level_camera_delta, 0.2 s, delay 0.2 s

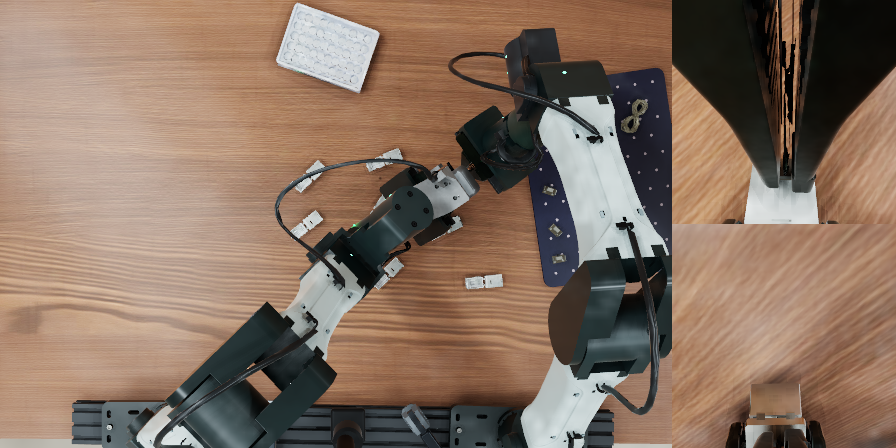R 181 863 77, -32 91 -27, 58 -4 -82, 5. L 156 880 61, 67 57 47, 58 -1 -82, 15. Camera 894, -1 100 0, 100 1 0

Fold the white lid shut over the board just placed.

R493487498502501502499 L500500500500500500491
